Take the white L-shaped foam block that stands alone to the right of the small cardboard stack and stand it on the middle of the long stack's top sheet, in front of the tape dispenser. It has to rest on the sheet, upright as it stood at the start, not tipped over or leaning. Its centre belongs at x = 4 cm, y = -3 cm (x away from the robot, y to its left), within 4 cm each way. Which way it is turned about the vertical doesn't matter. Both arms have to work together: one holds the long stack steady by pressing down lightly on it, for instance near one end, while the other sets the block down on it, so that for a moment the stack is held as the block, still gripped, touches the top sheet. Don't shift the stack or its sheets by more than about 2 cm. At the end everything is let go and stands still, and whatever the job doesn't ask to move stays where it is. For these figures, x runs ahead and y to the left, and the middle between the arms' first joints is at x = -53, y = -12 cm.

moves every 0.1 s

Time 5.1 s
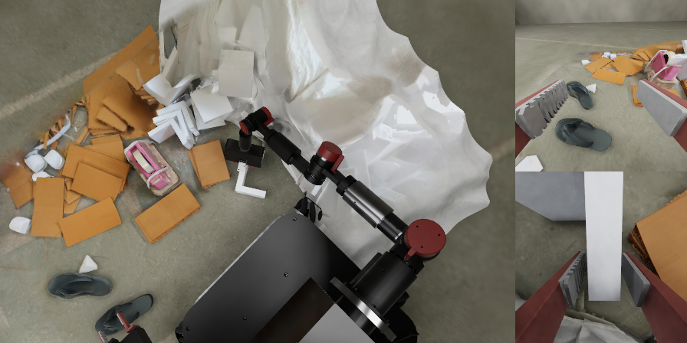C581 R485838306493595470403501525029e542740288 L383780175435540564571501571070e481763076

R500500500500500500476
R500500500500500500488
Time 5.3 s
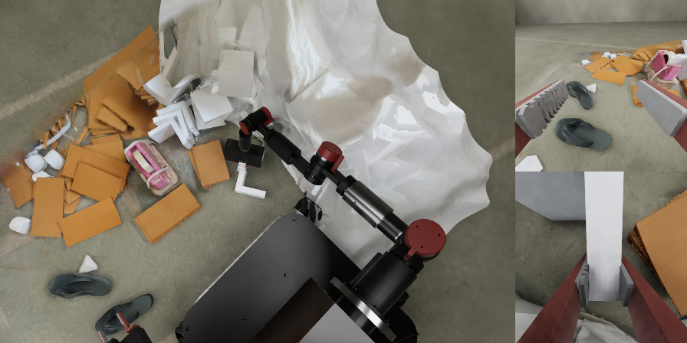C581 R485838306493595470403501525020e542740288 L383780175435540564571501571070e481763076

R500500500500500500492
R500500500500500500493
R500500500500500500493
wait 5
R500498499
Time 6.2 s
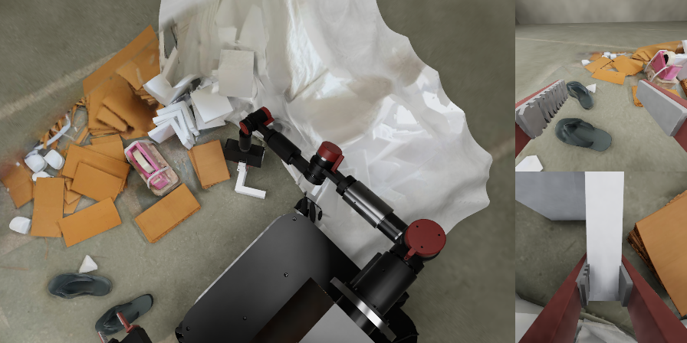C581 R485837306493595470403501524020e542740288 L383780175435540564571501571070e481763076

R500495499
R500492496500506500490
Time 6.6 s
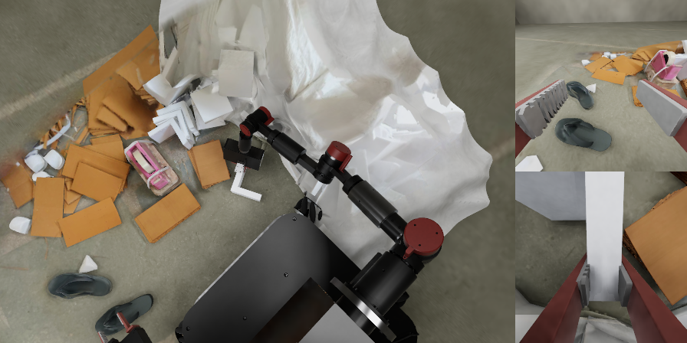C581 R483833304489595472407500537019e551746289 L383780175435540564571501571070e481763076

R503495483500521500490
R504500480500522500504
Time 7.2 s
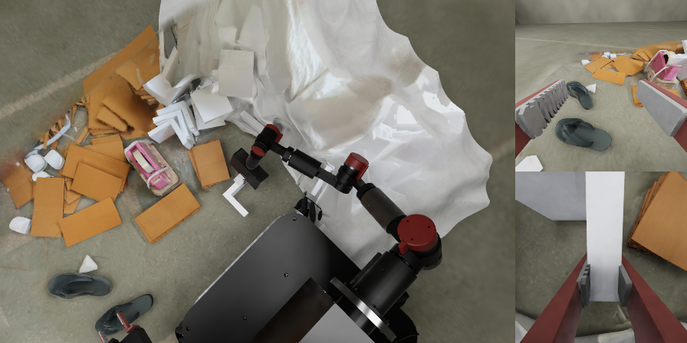C581 R485835293478595479432500573019e566759283 L383780175435540564571501571070e481763076

R501509495500505500504
R501506498500502500490
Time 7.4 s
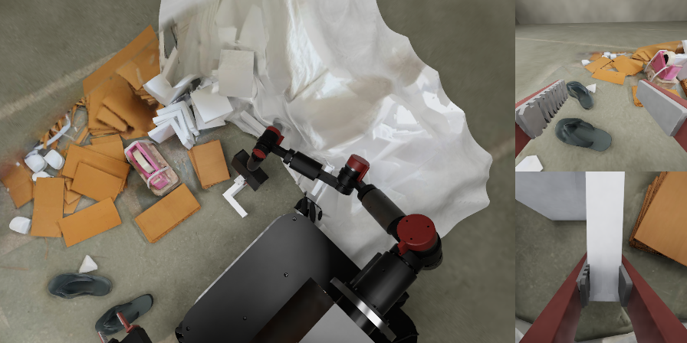C581 R485836293477595480434500575019e567760282 L383780175435540564571501571070e481763076

R500504499500500500493
R500502499500500500515
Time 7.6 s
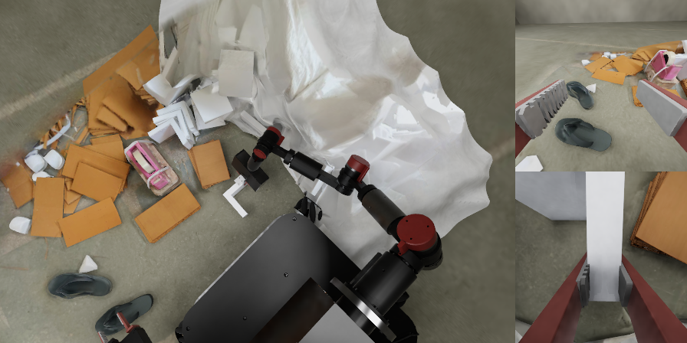C581 R485837293477595480434500576019e567760282 L383780175435540564571501571070e481763076

R500500500500500500515
R500500500500500500508
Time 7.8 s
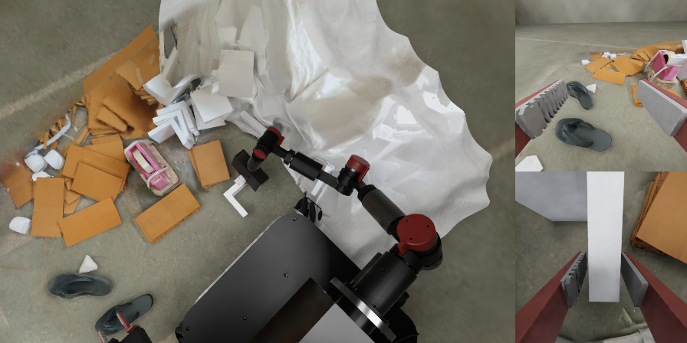C581 R485837293477595480434500575034e567760282 L383780175435540564571501571070e481763076

hold
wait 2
R500500501496500505500
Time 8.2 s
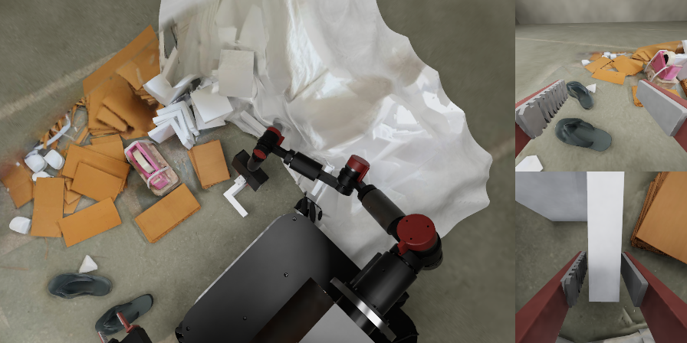C581 R485837292475595479434500575034e568760282 L383780175435540564571501571070e481763076

R500500501491499510500
R501500502489500511500
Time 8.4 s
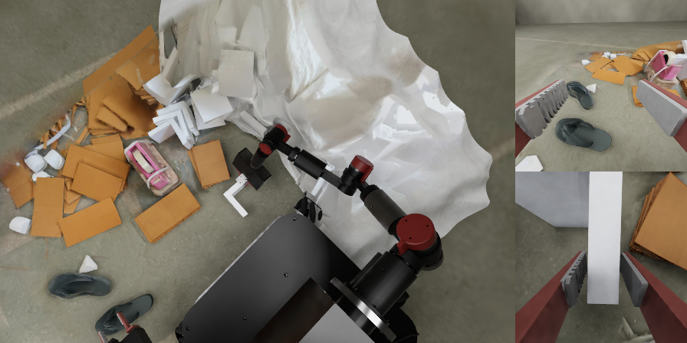C581 R485837292469591472433500574034e571761282 L383780175435540564571501571070e481763076

R501499502490501511500
R501500501494501506478
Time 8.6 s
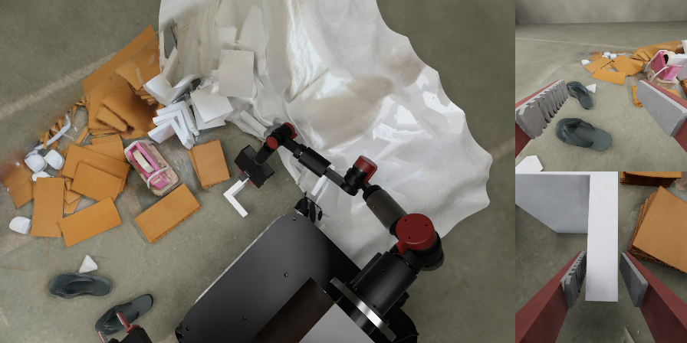C581 R485837293462586466433500575029e572761282 L383780175435540564571501571070e481763076

R501501500498500501478
R500500500500500500487
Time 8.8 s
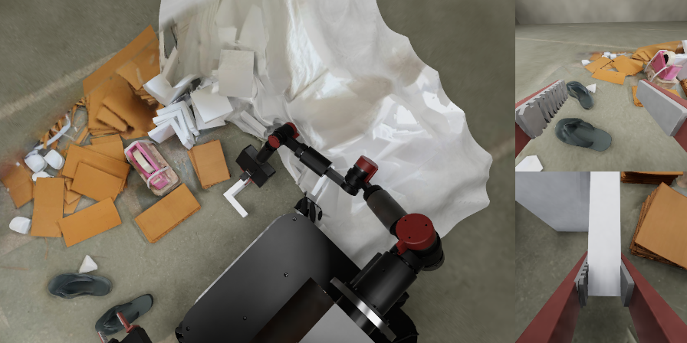C581 R486837293462586466434501575021e573761282 L383780175435540564571501571070e481763076

R500500500500500500491
R500500500500500500492
R500499500500500500492
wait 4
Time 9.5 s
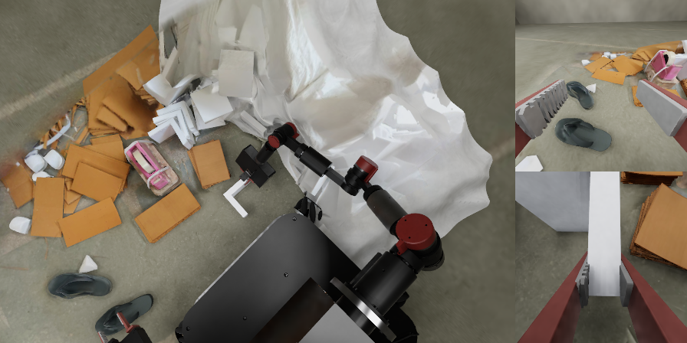C581 R485837293462586466434500575020e573761282 L383780175435540564571501571070e481763076

R499492500 L501507508499502499486
R498484499500502500490 L502514516497504498486
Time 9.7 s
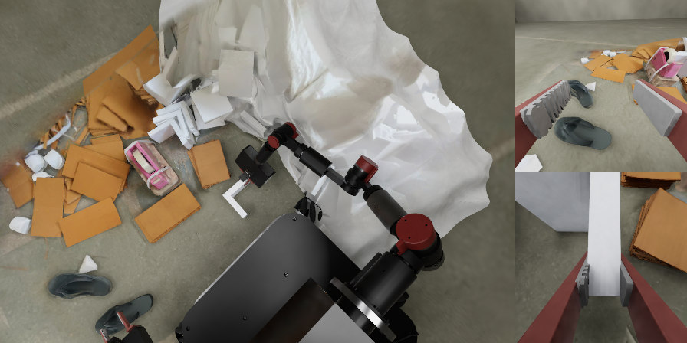C581 R485835292462586466434500575020e573761282 L384783176436542565572501570061e479764076

R492474497500509500490 L503522528495506498483
R486467495500515500490 L505528536494508497488
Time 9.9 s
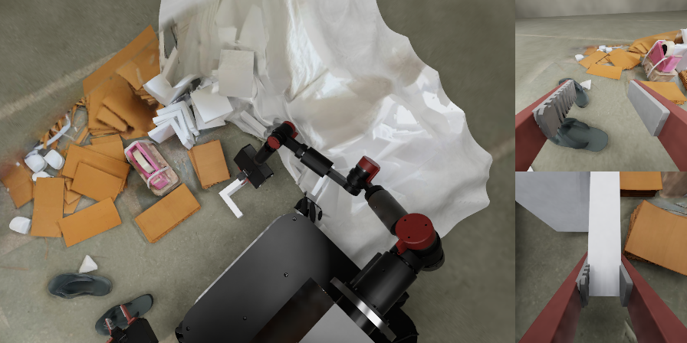C581 R483830292460586468439500579020e574762282 L384787181439545565574502567053e476766078

R477469489501517500490 L505533542493510496483
R468472486501519500490 L505537546492511496487
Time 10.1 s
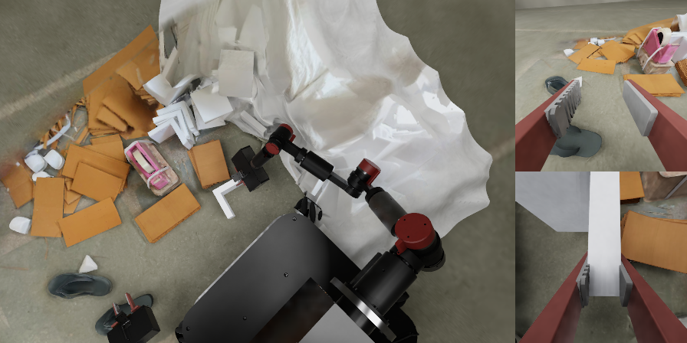C581 R477822290455586476454500589019e574763279 L386797192448552567580503560040e466770084

R461478483500519501490 L505538547492511496483
R458484481500520501490 L504539547493511496488
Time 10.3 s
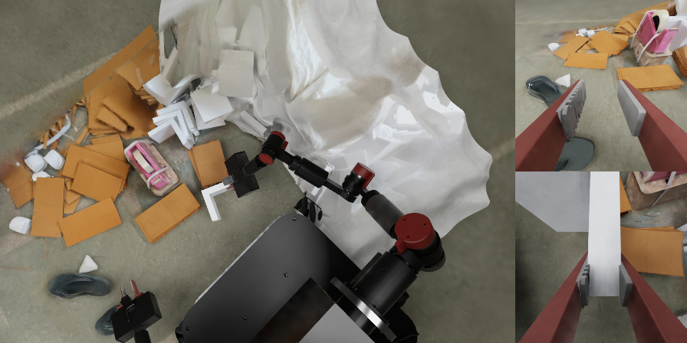C581 R469818286452586483468500595019e570764275 L388806202455558568585504553030e457772090

R456490480501520500490 L504539547493511496484
R454493479501519501490 L504539546492511496488
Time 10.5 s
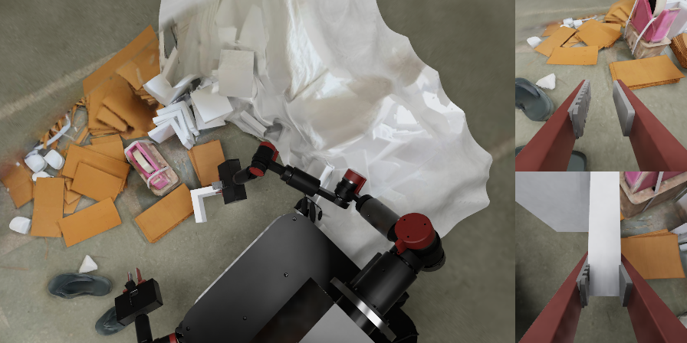C581 R462816283450586489480500598019e565764272 L389813209461562568588504547022e451773095

R455499479500519501490 L504540545492511496486
R455502479500519500490 L503540545492511496490
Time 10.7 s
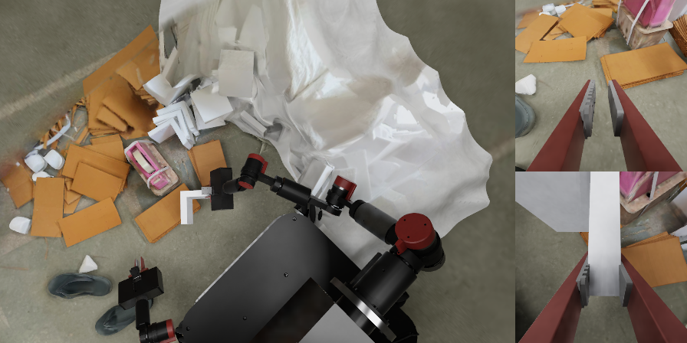C581 R453817279449586497495501600019e559764266 L390822218469568567592503539013e442773103

R456507480501520500490 L503541544493511496493
R455510480501520501490 L503541544493511496500
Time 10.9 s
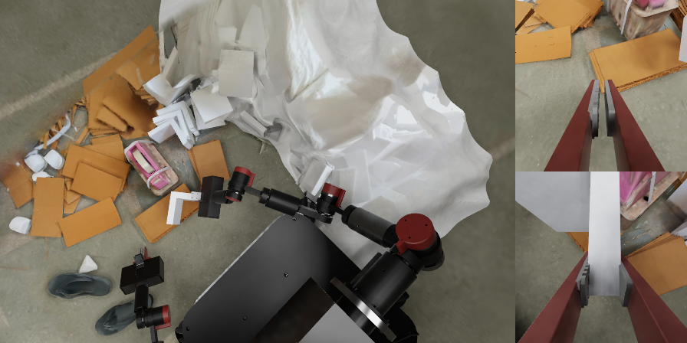C581 R441819274449586507515500599020e548761258 L391835229479574564596502529004e433770115

R463515482500517500490 L502538538493510496500
R469517485500514500490 L500533533494509497500
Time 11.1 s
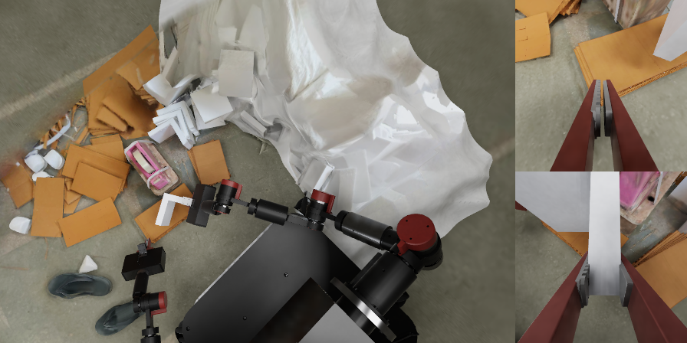C581 R434823270451586513527501596020e541757253 L392843236486578561598501522002e427766125

R479516490501510500490 L500526524497506498500
R485514493501506500490 L499519519499502499500
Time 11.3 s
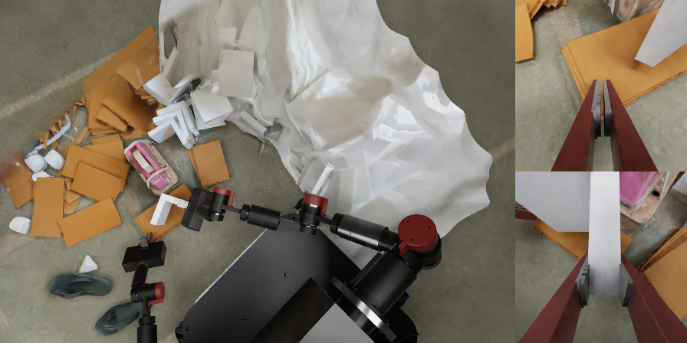C581 R430827269452586517534500594020e536753251 L392848241488579560598500519002e424763133

R491511496 L500514512
R495506498 L501508508
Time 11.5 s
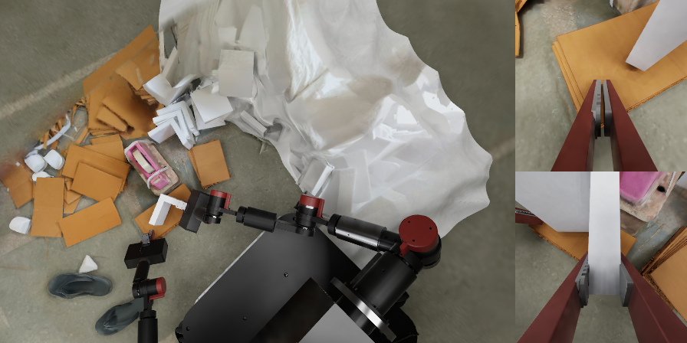C581 R429829268452586518535500594020e534751250 L392851243489579560598500518002e425762137

R498503500 L500504503
hold
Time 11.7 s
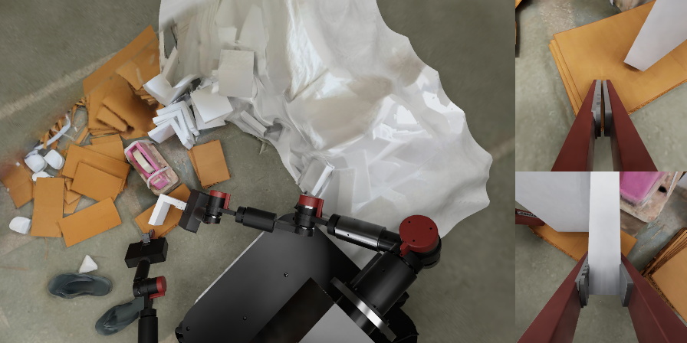C581 R429829268452586518535500594020e533751250 L392852243489579560598500518002e425761139

hold
hold
L500501500
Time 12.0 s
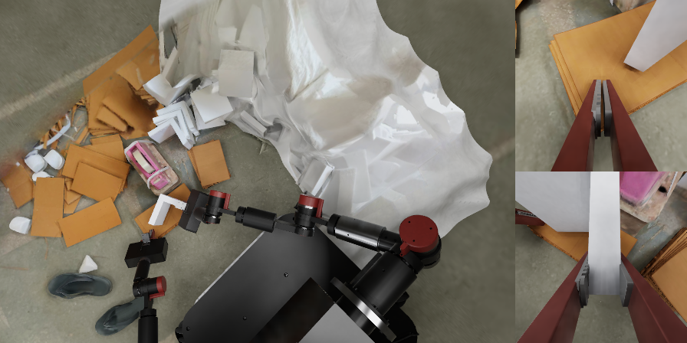C581 R429829268452586518535500594020e533751250 L392852243489579560598500518002e425761139

L500504499
L500504499
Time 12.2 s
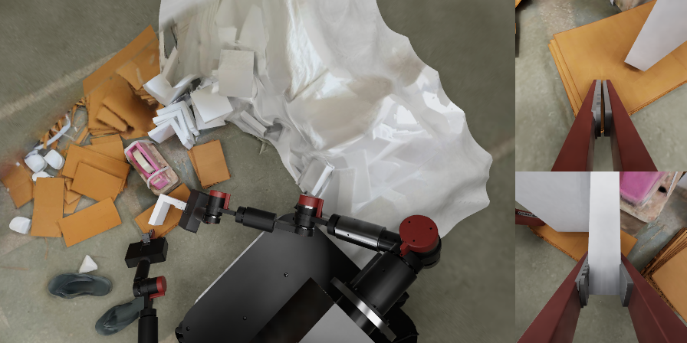C581 R428829268452586518535500594020e533751250 L392852243489579560598500518002e425761139

L500503499
hold
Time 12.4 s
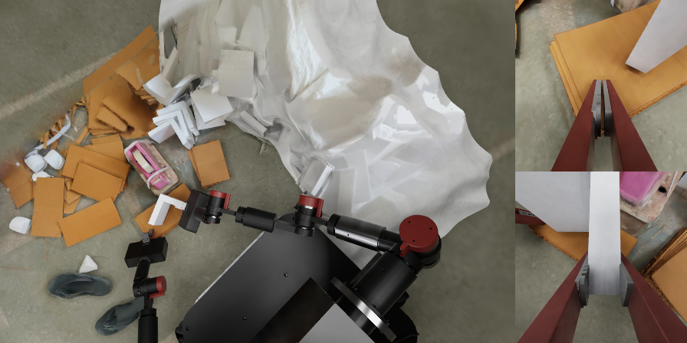C581 R428829268452586518535500594020e533751250 L392852244489579561598500518002e425761139

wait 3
L501501500
hold
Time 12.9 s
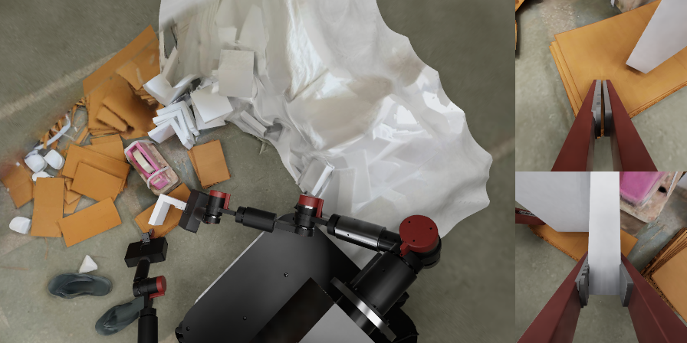C581 R428829268452586518535500594020e533751250 L392852244489579561598500518002e425761139

L500501499
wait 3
L500501499
hold
hold
L500501500
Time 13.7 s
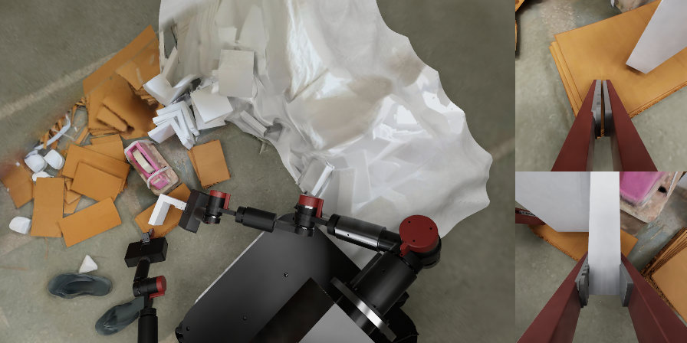C581 R428829268452586518535500594020e533751250 L392852244488579561598500518002e425761139

R500501500
R500503500
